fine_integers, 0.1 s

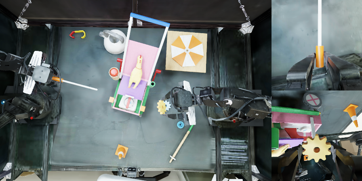R 2 -116 222, -16 75 -64, -99 -8 15, 51. L 106 309 194, -11 -48 -87, -98 21 1, 14. Camera 11 3 855, 8 -1 -100, 1 -100 2
182,-11550,22237,-17702,17414,9717,5057,10597,30879,19444,16983,-21089,4350,1385

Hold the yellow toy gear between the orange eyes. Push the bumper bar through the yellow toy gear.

-27,-6310,28260,-15293,15076,10763,3629,8036,27925,21426,16232,-21420,4315,0
